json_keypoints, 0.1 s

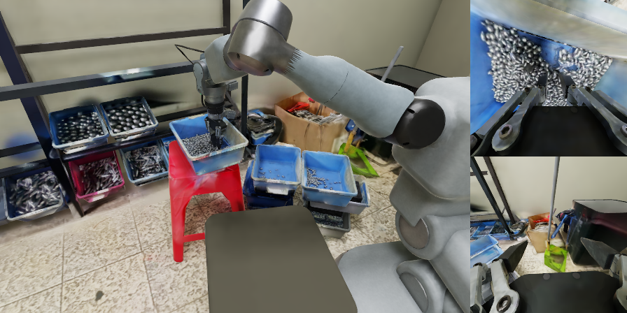R 420 -320 523, 92 28 -28, 29 -96 0, 101. L 378 584 445, 1 0 -100, -82 -57 -1, 24. Camera -426 630 984, 80 -11 -59, -14 -99 0
{"right": {"points": [309.5, -353.6, 556.5, 401.9, -262.1, 522.4, 437.4, -378.2, 523.0]}, "left": {"points": [377.2, 583.9, 565.0, 360.6, 571.8, 444.7, 396.3, 596.7, 445.2]}}

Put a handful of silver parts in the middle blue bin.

{"left": {"points": [377.8, 584.2, 563.9, 361.4, 572.1, 443.8, 395.8, 596.0, 444.0]}}
